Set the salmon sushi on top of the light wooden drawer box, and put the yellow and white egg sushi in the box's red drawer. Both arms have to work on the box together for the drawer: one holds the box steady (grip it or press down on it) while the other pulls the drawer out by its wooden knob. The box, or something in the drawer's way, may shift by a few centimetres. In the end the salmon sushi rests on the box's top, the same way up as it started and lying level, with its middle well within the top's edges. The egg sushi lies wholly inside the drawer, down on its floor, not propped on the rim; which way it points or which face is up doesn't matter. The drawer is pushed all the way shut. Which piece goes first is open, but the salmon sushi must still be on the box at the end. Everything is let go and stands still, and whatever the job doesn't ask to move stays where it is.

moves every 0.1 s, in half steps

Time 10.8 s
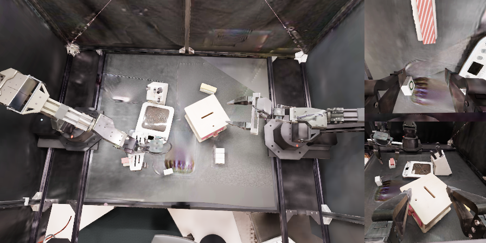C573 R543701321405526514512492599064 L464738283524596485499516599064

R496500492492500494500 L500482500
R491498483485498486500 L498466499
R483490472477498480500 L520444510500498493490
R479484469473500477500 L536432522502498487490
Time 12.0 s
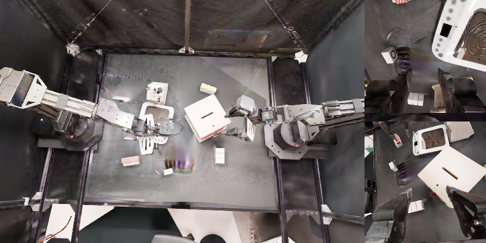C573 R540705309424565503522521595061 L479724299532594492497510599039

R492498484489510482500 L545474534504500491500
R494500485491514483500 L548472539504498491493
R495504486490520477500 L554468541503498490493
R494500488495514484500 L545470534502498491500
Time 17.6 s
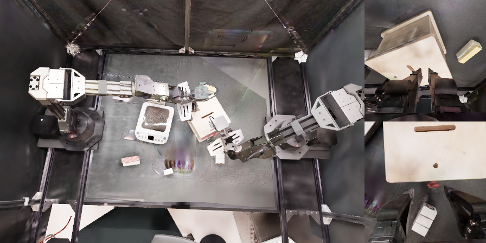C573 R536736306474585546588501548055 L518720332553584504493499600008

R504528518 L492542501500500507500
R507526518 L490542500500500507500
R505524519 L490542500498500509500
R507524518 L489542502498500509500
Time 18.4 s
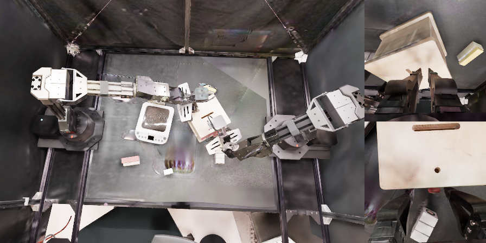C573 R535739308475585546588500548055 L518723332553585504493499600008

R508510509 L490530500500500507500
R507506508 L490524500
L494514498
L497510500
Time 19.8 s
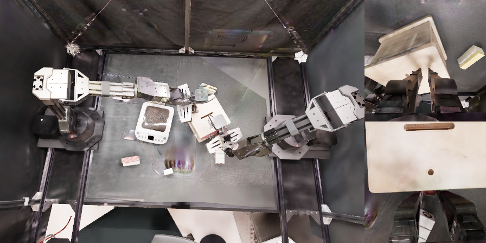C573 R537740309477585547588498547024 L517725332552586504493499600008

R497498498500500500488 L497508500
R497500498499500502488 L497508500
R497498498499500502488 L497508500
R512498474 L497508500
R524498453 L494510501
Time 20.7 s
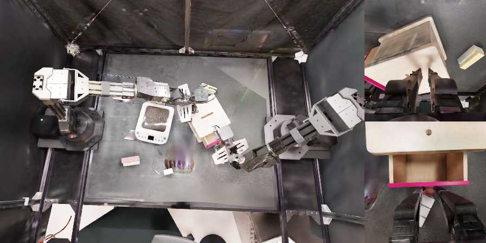C573 R542740298477585547589499546024 L517725332552586504493499600008

R523500467 L494510501
R516498472 L496510499
R517500475 L494510501
R515498477 L496508502
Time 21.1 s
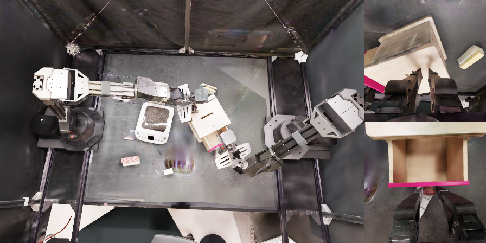C573 R544740294476585547589499547024 L517725332552585504493499600008

R514498475 L496508499
R512498481 L497506500
R511500486 L494508501
R511498483 L496508499
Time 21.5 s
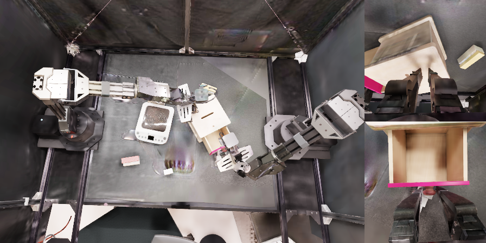C573 R546740292476585547588499547024 L517725332552585504493499600008

R512498481 L496510499
R511498478 L496510499
R512500481 L497506500
R508500489 L497506500
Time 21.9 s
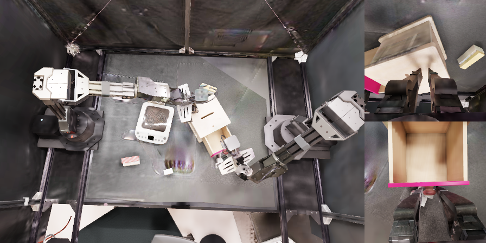C573 R547740289476585547588499547024 L517725332552585504493499600008

R503498492 L497506500
R504498495 L496510499
R505498496 L496510499
R504500495 L496508502
R502498497 L497506500
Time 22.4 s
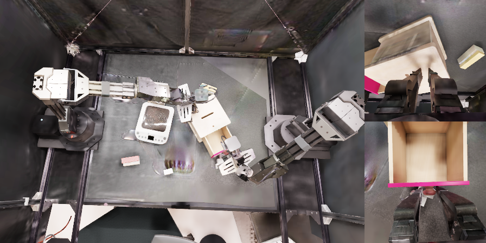C573 R548740289476585547588499547024 L517725332552585504493499600008

L497506500
L496508499
L496510499
L496508502
L497506500
R500500500500500500515 L497506500
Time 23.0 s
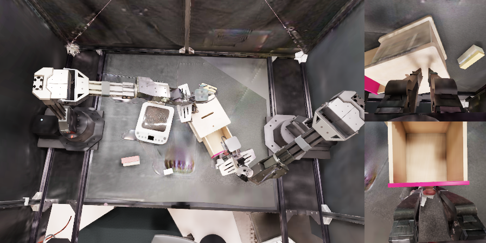C573 R548740288476585547588499547025 L517725332552585504493499600008

R499500502500500500515 L497506500
R498500499500500500511 L496508502
L496508499
L496508499
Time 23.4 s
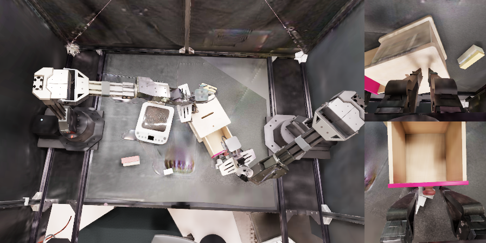C573 R548740288477585547589498546038 L517725332552585504493499600008

L496508499
L497508500
R507478485498498499500 L489482502499496502500
R515456471498496499500 L483450502499494502500
R511424496492486497500 L458422506499490502500
R502402527486480495500 L440394510501488496500
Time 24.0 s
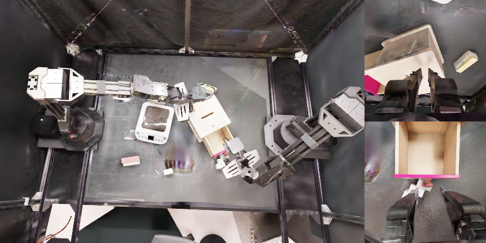C573 R550732286476587544585497553038 L511720333548588505489500599008

R492412557484484495506 L432400511503488492500
R486428568485488496506 L426428511502490494500
R486442565487488498500 L426448514501492496500
R485452566487488498500 L423454515499490494500
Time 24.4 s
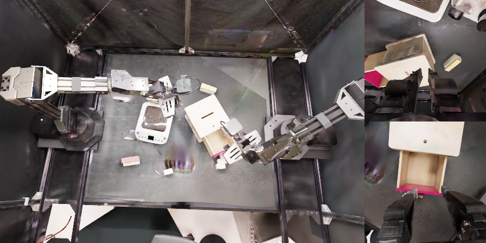C573 R548720297476591534579498562043 L498711335548587509484499599008

R484460571488488496500 L425456516499490494500
R483462572487488498500 L425458513501492496500
R482472577487490498505 L426460511501492496500
R479480577487490498505 L423464512501490496500
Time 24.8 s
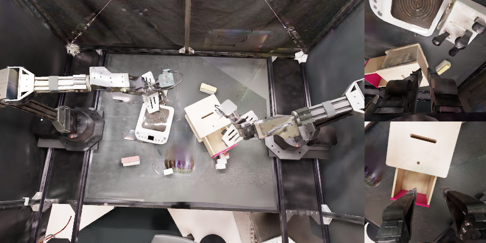C573 R546715310477594525572499569046 L484706337548587511479499598008

R479484577487488498500 L425464513501490496500
R478488579486490499500 L423466515500490497500
R478492579487490500500 L423466515500490497500
R479498580488490499500 L423468515500490497500
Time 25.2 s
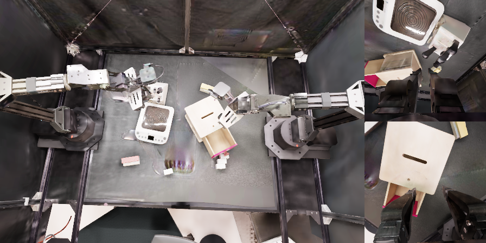C573 R543713324478596516566502575048 L470701339548587514473499596008

R479498580488488496505 L432472511500492497500
R478498581488488496505 L439476511500492497500
R478500579488488496500 L443478509500494500500
R479498580487490498500 L465484506
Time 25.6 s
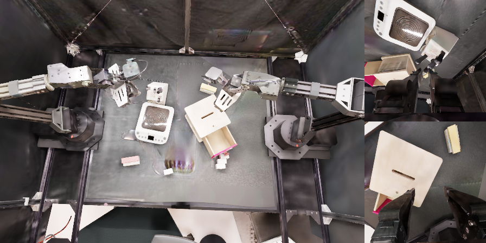C573 R540714338481598508558505581052 L459697341548586516469499595008

R479498580487490498500 L488490503
R479498580488490499500
R479498580488488499505
R478498581490488497505
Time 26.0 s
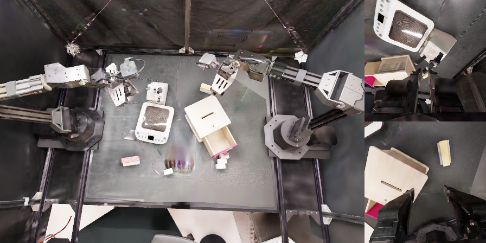C573 R537714352483599500551509586055 L458697341547587516469499595008

R478498581490490497500
R480512575487486498500
R480524573485484496500
R484530571485484496500 L503498500
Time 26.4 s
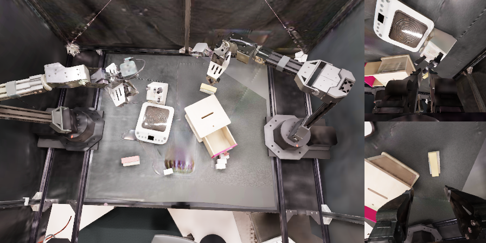C573 R534718366488599490543514589057 L458697341547587516469499595008

R488546546487484498505
R492556524488486499505 L502498501
R492556511490488500500 L502498501
R490542507493490500500
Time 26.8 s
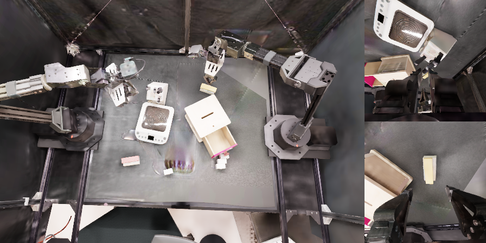C573 R534728370493598483535519592061 L458697341547587516469499595008

R492532507496494502500
R493526502
R494520501499498504500
R497518498
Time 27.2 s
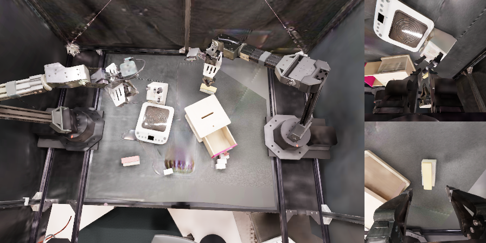C573 R533733371494598482532519593061 L458697341547587516469499595008

R500518497496498502500
R498514496
R499514494
R501514496
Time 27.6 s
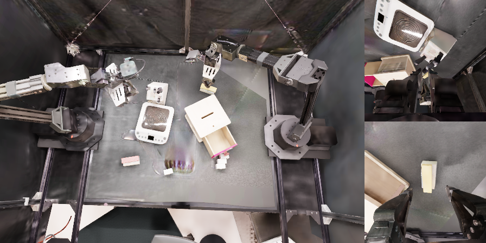C573 R532736370494598481532520593061 L458697341548586516469500595008

R499514494497500500500
R501510496
R500500497
R500496497
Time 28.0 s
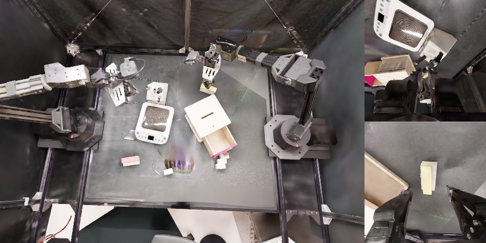C573 R533738370495598480532521593061 L458697341548586516469500595008

R498496496
R498496496
R498496499
R500496497
hold
R500496497
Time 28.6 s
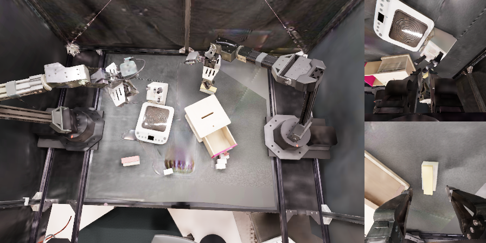C573 R533738370495598479531521592061 L458697341548586516469499595008

R500496503
R499496502
R499494502
R499496502
R500496503
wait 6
R505520494500504500500
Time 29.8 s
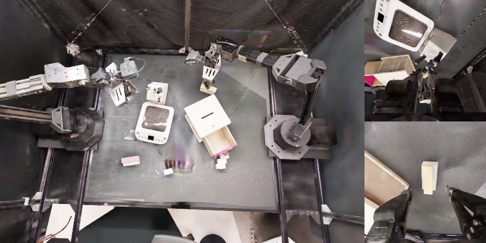C573 R533738370494598480532521592061 L458697341548586516469499595008

R510536487500506500500
R508540486499510502500
R504526491500508500500
R500522493
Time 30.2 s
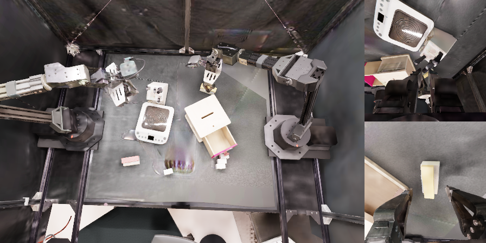C573 R534744368493598480535521591061 L458697341548586516469499595008

R498522496
R496526495
R497526490
R498530489
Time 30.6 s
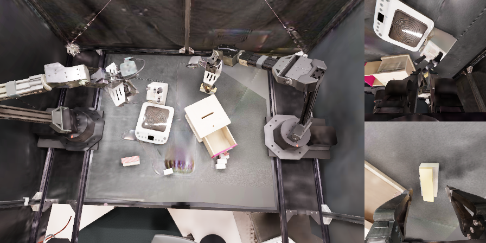C573 R534746368491598481535521591061 L458697341548586516469499595008

R498532489
R498534489
R498532486
R498524489
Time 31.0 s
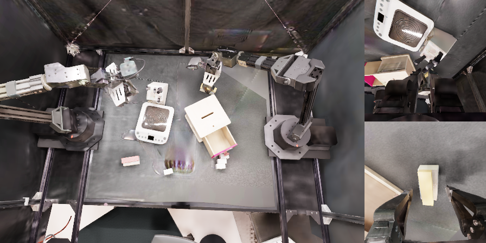C573 R534748368491598481536520591061 L458697341548586516469499595008

R500520487
R500518487
R498518486
R497516488
R498518489
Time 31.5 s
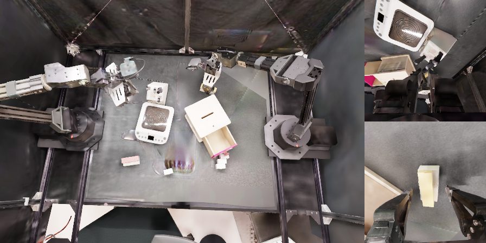C573 R534749368492598481536521591061 L458697341548586516469499595008

R497512490
R499508494
hold
hold
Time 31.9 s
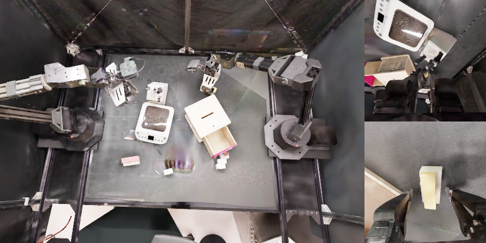C573 R534751367493598480536521591061 L458697341548586516469499595008

hold
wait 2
R500500500500498500460
R500498500500500500460
R500498500500500500473
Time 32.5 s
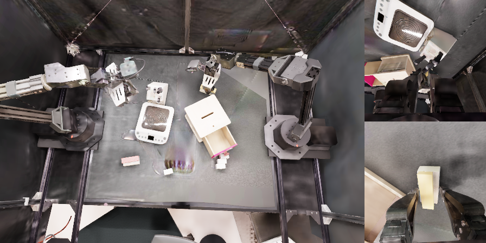C573 R534751367493598480536521591038 L458697341548586516469499595008

R498498499499500502484
R500500500500500500484
R502500501500500500484
R499470502
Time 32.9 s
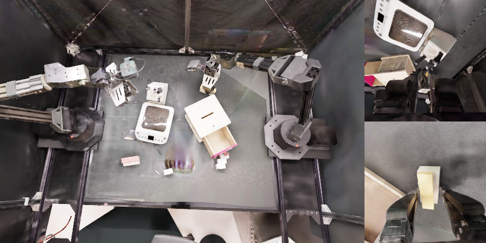C573 R533751367493598480536522591038 L458697341548586516469499595008

R499444502
R498406499503508500490
R493374500509518502490
R494358485512524501490
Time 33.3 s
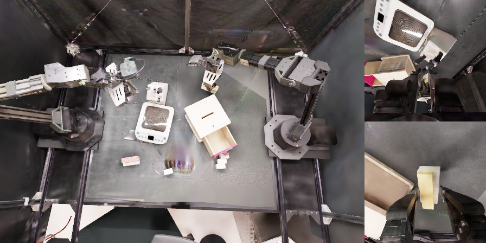C573 R535738365495598480544521588038 L458697341548586516469499595008

R496356472511524498490
R500368447512528497490
R503384427512530497490
R506420416511524498490
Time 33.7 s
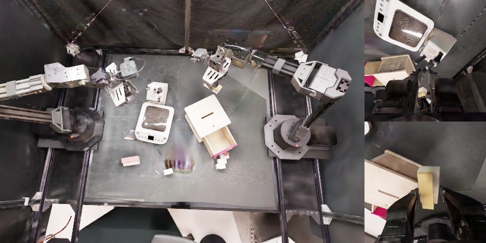C573 R535717355495599486560514579038 L458697341548586516469499595008

R511456416508520499490
R514476422507518498490
R509482449506512499490
R509490449506512499490
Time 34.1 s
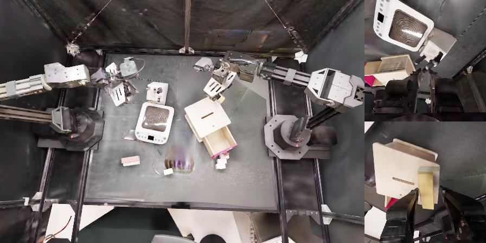C573 R537714341497599490568510572038 L458697341548586516469499595008

R512496438506514499490
R510496424507514500490
R507498445506510499490
R507498448506510499490
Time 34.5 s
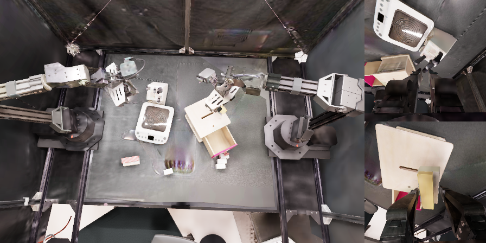C573 R538714329498600492575507566038 L458697341548586516469499595008

R510500440507516498490
R510498424507516498490
R507498445506508499490
R507500448503510500490
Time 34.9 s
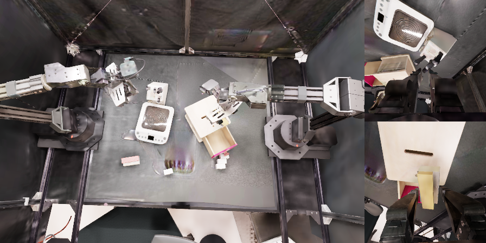C573 R540714318499600495580504560038 L458697341548586516469499595008

R508502446504514498490
R507502438506512499490
R508502443506508499490
R504498468503506500490
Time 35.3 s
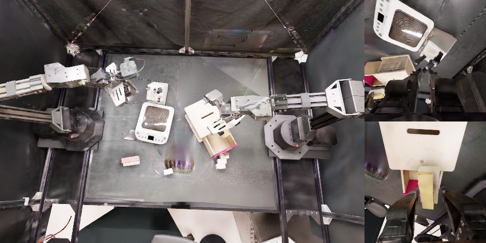C573 R541714308500600497584502554038 L458697341548586516469499595008

R505504481503506500490
R503508482503506500490
R502512481503504500490
R501510483503504500490
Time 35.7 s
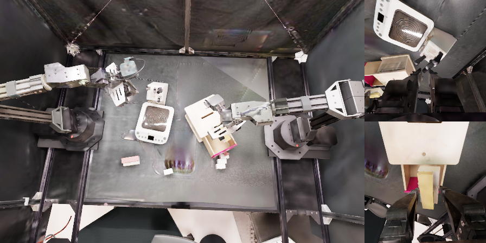C573 R542715304501600497586501551038 L458697341548586516469499595008

R501510488
R503510490504504498490
R502512491
R501512488503502500490
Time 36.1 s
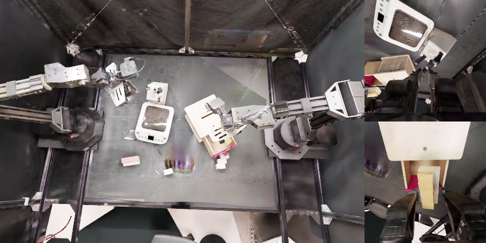C573 R543716301501600498587500549038 L458697341548586516469499595008

R500512493
R500510497
R499508502
R499508504
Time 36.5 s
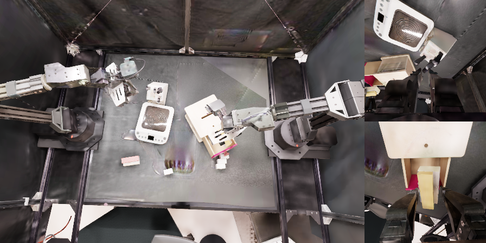C573 R543717299501600498587500549038 L458697341548586516469499595008

R499506504
R499506504
R501506506
R499504502
R500504503
hold
